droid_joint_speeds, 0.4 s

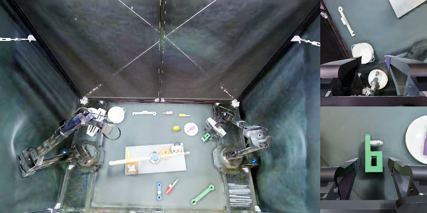R joints -81 -3 53 30 61 39, 158 -344 29, -33 38 -86, 76 65 0, 49. L joints 39 -41 29 2 83 65, 141 317 265, 24 -25 -94, -85 41 -33, 43. Camera -232 12 1256, 45 -1 -90, 1 -100 2

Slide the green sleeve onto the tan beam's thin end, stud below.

[0.03, 0.04, 0.03, 0.03, -0.07, -0.02, 0.18, 0.00, 0.00, 0.00, 0.00, 0.00, 0.00, 0.27]
